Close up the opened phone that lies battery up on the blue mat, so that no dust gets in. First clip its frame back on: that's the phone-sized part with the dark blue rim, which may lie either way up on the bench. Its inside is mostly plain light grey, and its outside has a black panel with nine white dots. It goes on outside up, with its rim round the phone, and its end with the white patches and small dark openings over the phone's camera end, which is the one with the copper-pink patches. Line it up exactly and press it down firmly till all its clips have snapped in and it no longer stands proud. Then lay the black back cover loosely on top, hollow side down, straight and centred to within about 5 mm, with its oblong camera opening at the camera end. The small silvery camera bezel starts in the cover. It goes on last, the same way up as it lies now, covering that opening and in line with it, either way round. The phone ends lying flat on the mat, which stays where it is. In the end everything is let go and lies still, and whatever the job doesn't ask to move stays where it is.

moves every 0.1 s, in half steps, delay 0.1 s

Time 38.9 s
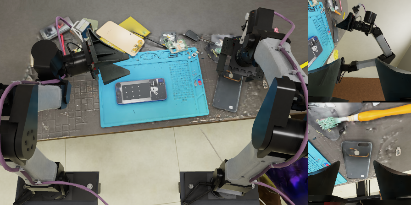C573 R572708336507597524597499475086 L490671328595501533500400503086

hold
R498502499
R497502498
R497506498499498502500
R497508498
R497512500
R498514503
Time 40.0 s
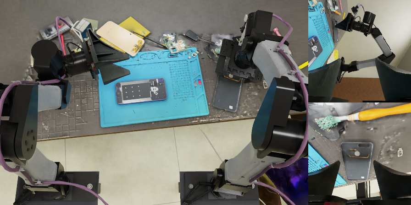C573 R571710336507596525597500476086 L490671328595501533500400503086

R498534499
R497534498
R497532498
R497530498494500501500
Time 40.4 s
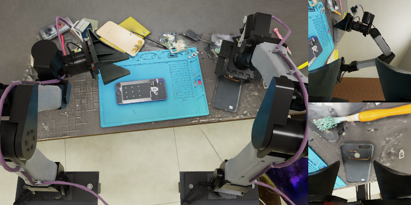C573 R571711336507596526597500476086 L490671328595501533500400503086

R500524500
R502522504
R503522502
R503520502
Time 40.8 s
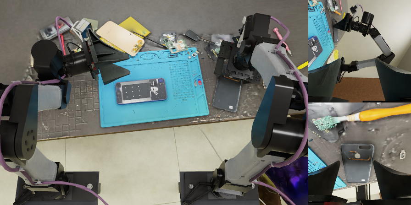C573 R571712336507596526597500476086 L490671328595501533500400503086

R502518504497500500482
R504516505497500500482
R502518504497500500489
R502518504497500500491
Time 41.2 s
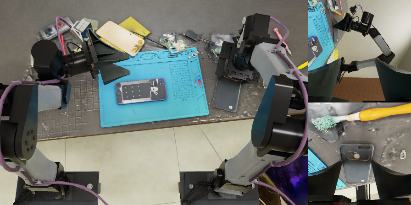C573 R571712335507596526597499476078 L490671328595501533500400503086

R502518504497500500491
R502516504497500500491
R502516504
R502516504
R503516502
R502516504
R502516504
R503516502
R502516504
R502516504
R501492508503500500514
R502468514508500499510
R502466514508500499508
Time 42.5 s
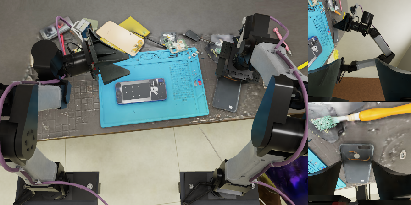C573 R571712336507596526597500476082 L490671328595501533500400503086

R502462517510500500500
R502460517510500500500
R502460517508500499500
R502460517508500499500
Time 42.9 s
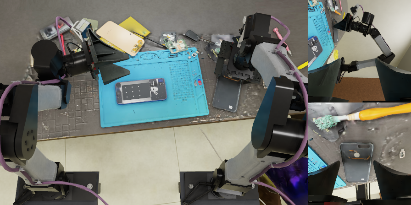C573 R571711335507596526597500476086 L490671328595501533500400503086

R501460518508500499500
R502462517510500500500
R502464517510500500500
R502466517508500499500
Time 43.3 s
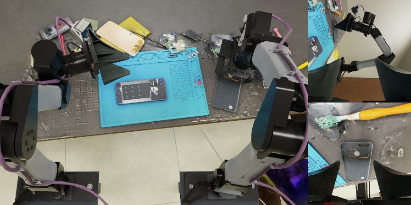C573 R571710335507596526597500476086 L490671328595501533500400503086

R502470517508500499500
R501490508503500500500
R498510499499500502500
R500510500
R498508499
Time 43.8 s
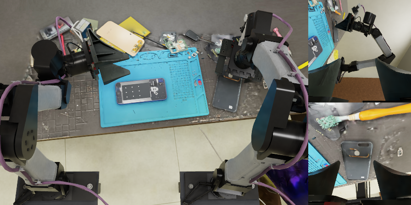C573 R571709336507596526597500476086 L490671328595501533500400503086

R498508496
R498508496
R498508496
R498508496
R498508496
R500508497
R498504499
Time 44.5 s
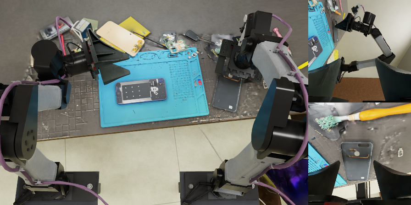C573 R571710335507596526597500476086 L490671328595501533500400503086

hold
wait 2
R505502496
R508506493497502500500
R506508495
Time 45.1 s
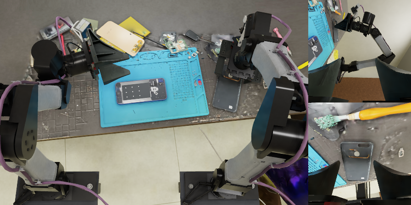C573 R571710335507596525597499476086 L490671328595501533500400503086

R506510499
R504514501
R505516504
R504516501
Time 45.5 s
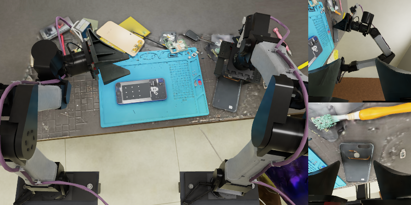C573 R571712335507597525597499476086 L490671328595501533500400503086

R506514499
R506510499
R506506499
R500504503
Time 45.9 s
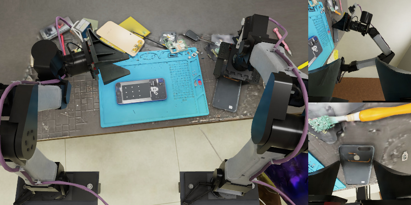C573 R571714335507597524597499476086 L490671328595501533500400503086

R498502506
R498502506
R501502506
R502502507
R502502507
R502502507
R501502506
R501502506
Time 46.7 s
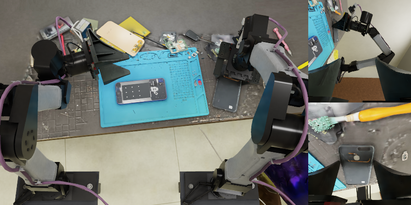C573 R571714336507597524597499475086 L490671328595501533500400503086

R502502504
R502502504500498500482
R501502506500498500482
R501502506500498500488
R501502506500498500489
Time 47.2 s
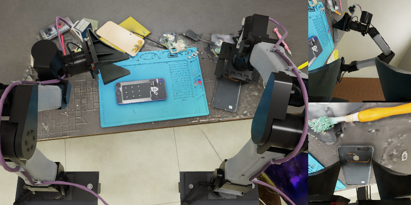C573 R571714336507597524597499475080 L490671328595501533500400503086

R501502506500498500489
R501502506
R501502506
R501502506
R501502506
R501502506
R499502504
R499502504
R501500506
R497484510505500504490
R495468516509502504490
R494462518510502503490
R495454519510502503490
R495438519510500503490
R497424520513500503490
R491402518519506512490
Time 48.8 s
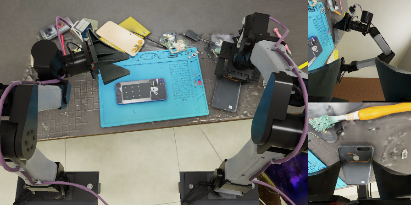C573 R571712335506597523597500474080 L490671328595501533500400503086

R485382513524512518490
R455380496530520540490
R431386478534528558490
R408390472539528575490
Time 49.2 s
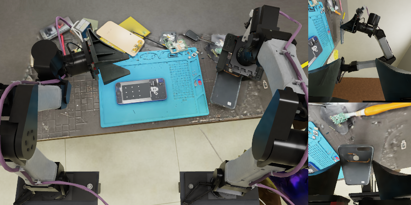C573 R567699335497595530594512469080 L490671328595501533500400503086

R390398469540522586490
R383406481539514590490
R379412483534504594490
R370434489520492593490
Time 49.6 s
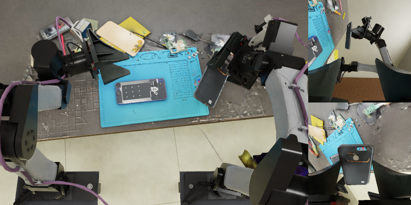C573 R552687332468580552578553467080 L490671328595501533500400503086

R364448490507484593490
R363448491499474590490
R363444486493468588490
R369444483491460581490
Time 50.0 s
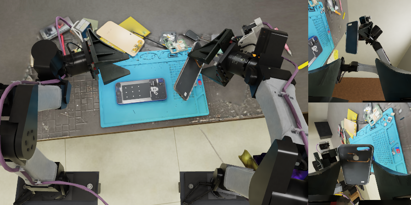C573 R534680336437553556551583478080 L490671328595501533500400503086

R376446481489456574490
R383446489491452564490
R388446495494450554490
R401454488494454544490
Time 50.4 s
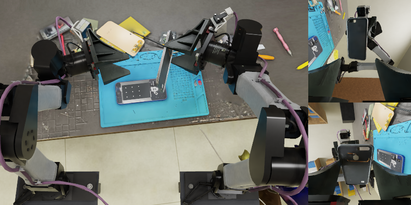C573 R514673339412524542523597494080 L490671328595501533500400503086

R413456486495458536490
R432468473491466528490
R447484464486472522490
R469496469483482515490
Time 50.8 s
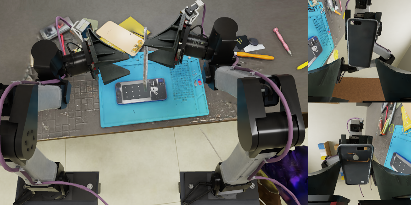C573 R501670338404506526507600503080 L490671328595501533500400503086

R484504478484488508490
R495506484485494503490
R498502489492496501490
R499498494499500502490
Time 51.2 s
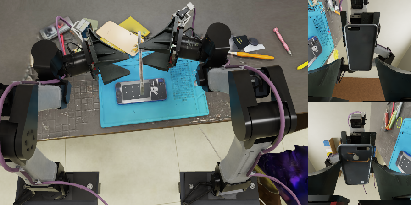C573 R497670335402501519501600497080 L490671328595501533500400503086

R500500500503502500490
hold
hold
hold
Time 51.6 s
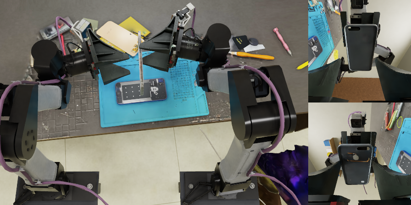C573 R497670335402501519500600497080 L490671328595501533500400503086

hold
L502484504506500499500
L503468510508500499500
R500496500 L507466508508500499500
R500494500 L512472504
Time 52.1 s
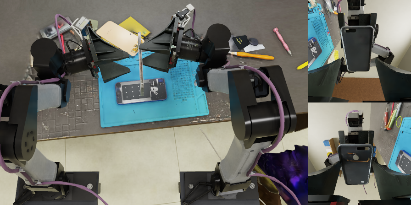C573 R497671335402501519501600497080 L490668328595500532500400500086

R500494500 L517484501
R500494500 L519490502
R500494500 L518500506498498499500
R500494500 L516510509497498498500
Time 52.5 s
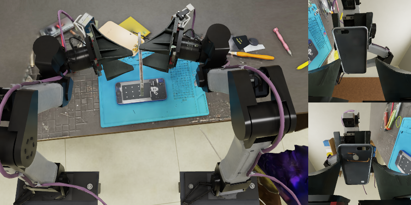C573 R497671335402501519501600497080 L493666328595499532500400499086

R500494500 L511510508
R500494500 L508514509494498498500
R500494500 L503522502490498500500
R500492500 L501528496489498502500
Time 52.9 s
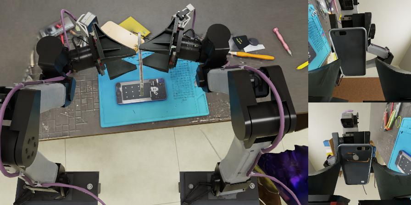C573 R497671335402501519501600497080 L495665329595498532499400498086

R500494500 L499528494489498502500
R500494500 L499528494489500502500
R500494500 L499526494492500501500
R500494500 L499526494492500501500
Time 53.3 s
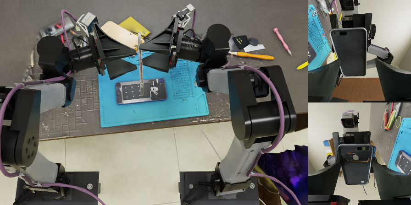C573 R497671335402501519501600497080 L495666329595499532499400499086

R500494500 L499526494492500501500
R500494500 L499526494492500501500
R500494500 L499526494492500501500
R500494500 L499526494492500501500
L499524494492500501500
L499520494494500501500
L500510497
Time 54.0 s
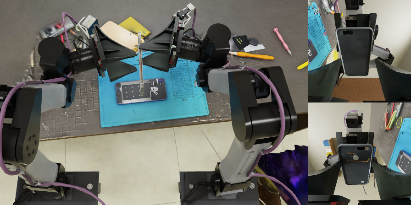C573 R497670335402501519501600498080 L495668328595500532499400502086

L500508497
L500506497
L500506497
L500506497
L500506497
L500506497
L498504499
hold
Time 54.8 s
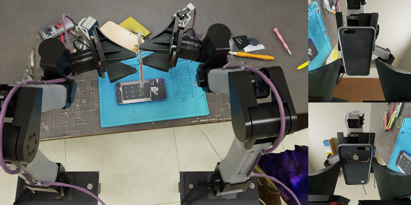C573 R497670335402501519501600498080 L495669328595500532499400502086

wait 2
L498504499498500499500
L500506497
L500508497
L501504498
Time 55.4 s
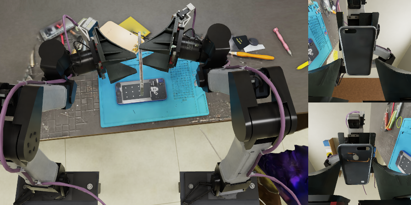C573 R497670335402501519501600498080 L495669328595500532499400502086

L503502500
L506502499
L512492507500500500500
L519482515504500498500
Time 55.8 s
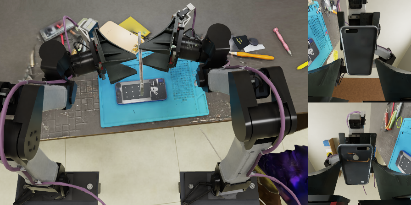C573 R497670335402501519501600498080 L495670328595500532499400502086

L521480516
L519480517506498499500
L515480517504498498500
L512480517504498498500
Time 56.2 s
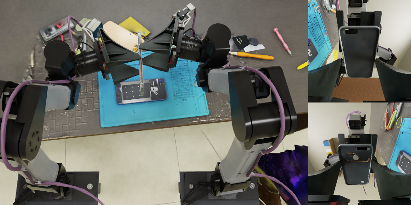C573 R497670335402501519501600498080 L498670327595500531499400502086

L507488510
L504496505500498500500
L502496504
L502496504
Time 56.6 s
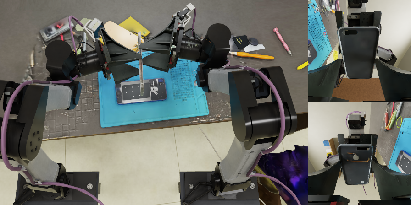C573 R497670335402501519501600498080 L498670328595500532499400502086

L502496504500498500482
L502496504500498500482
L503498502500498500487
L502498504500498500488
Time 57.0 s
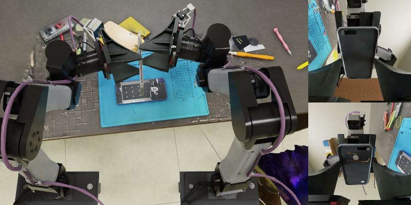C573 R498671335402502519501600498080 L498670328595500532499400502081

L502498504499498502488
L503498502
L502498504
L502498504
L502498504
L502498504
L502498504
L503498502
L503498502
R500500500500500500514 L502498504
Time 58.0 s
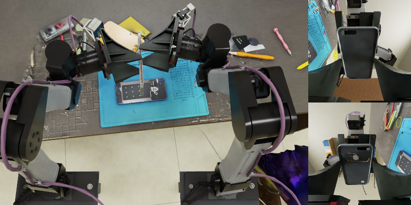C573 R498671335402501519501600498080 L498670328595500532499400501081

R500500500500500500508 L502498504
R500500500500500500506 L503498502
L503496502
L503496502
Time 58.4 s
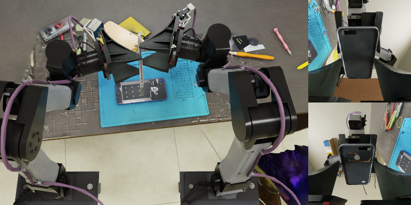C573 R498670335402501519501600497087 L498670328595500532499400502081

L503496502
L503496502
L503496502
R504500498 L502496501
R506500495506498499500 L502496501
R512498494 L502496501
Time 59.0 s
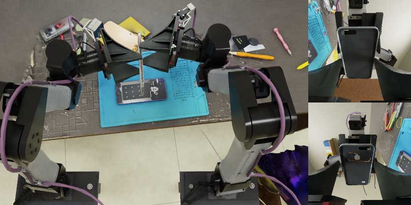C573 R498670335402501520501600498088 L498670328594501533500400503081

R516498495 L502496501
R528498493 L502496501
R541498496 L500496500
R555498497 L499478504510500500490
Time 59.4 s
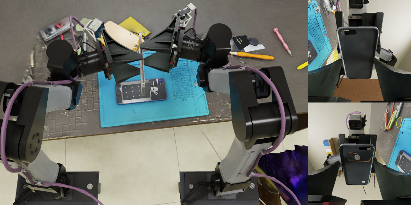C573 R498670335402501519501600498088 L499670328595501532500400503081

R566498503501502498500 L498460509519500502490
R566490513504516495500 L495450514524496508490
R555486514504522491500 L497436518533494513490
R563468526517538481500 L497426520546490525490
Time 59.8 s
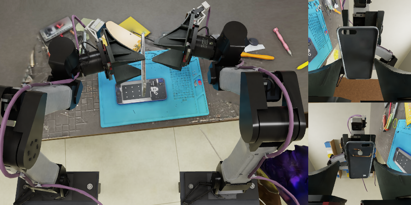C573 R507668337403502523501600496088 L500669328594505532504400504081

R580456541529550472500 L496424522555490537490
R613468546538560451500 L495430519568494552490
R638484547537564432500 L498434516581502565490
R664520539535558411500 L496458512589514575490
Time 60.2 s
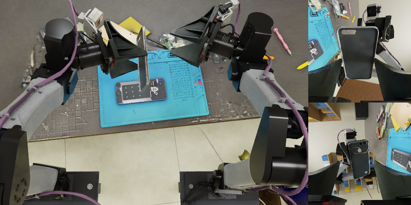C573 R520661340412516545514599493088 L499664328590523536526403497081

R680544534530546395500 L492478514590524584490
R697584525515528385500 L488516516585538590490
R707612515499514379500 L485546519580550593490
R710632502483492377500 L483568522574566594490
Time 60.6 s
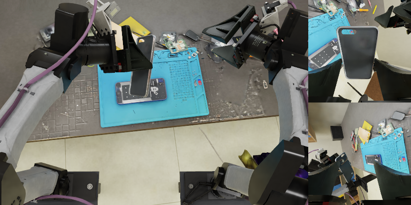C573 R547664343442549565554583486088 L499666324580551532560428465081

R711648487465478378500 L479586521566576595490
R702648476451460387500 L476588522559588591490
R695642465440448397500 L476586525553598586490
R672630460436440416500 L481580531544598574490
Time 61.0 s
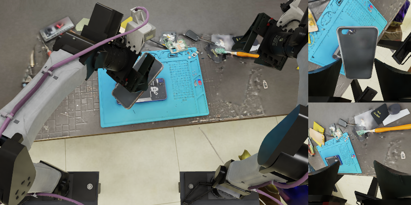C573 R575683342474584548590539481088 L496682320557581516561472426080

R651620454432438431500 L486578532534594564490
R616600457442444451500 L490562533528576546490
R589584462451452465500 L499550532520560533490
R556570457461466482500 L500538523513538520490
